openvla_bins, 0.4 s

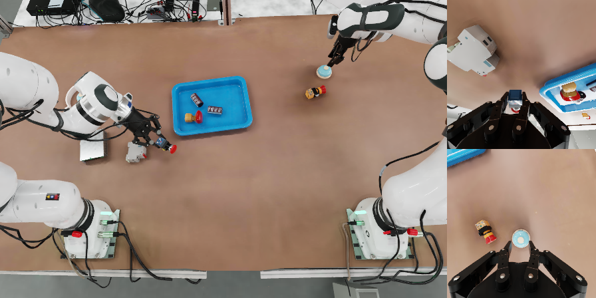R 464 -384 1151, -15 35 93, 24 -89 38, 46. L -257 -29 1070, 56 56 61, 49 -82 30, 37. Camera 1029, -6 -38 -92

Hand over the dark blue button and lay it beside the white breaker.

128 134 142 128 128 128 133 129 134 141 128 128 128 1
